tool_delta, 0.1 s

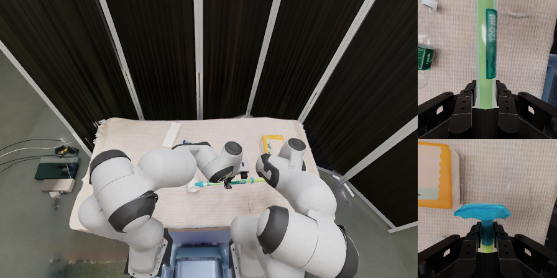R 356 1031 464, 0 100 0, 9 0 -100, 17. L 106 1032 443, 0 100 0, 8 0 -100, 25. Camera 1191, 2 82 57, 100 -2 0

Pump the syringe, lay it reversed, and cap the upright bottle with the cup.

R491501500500500500483 L511500500500500500475
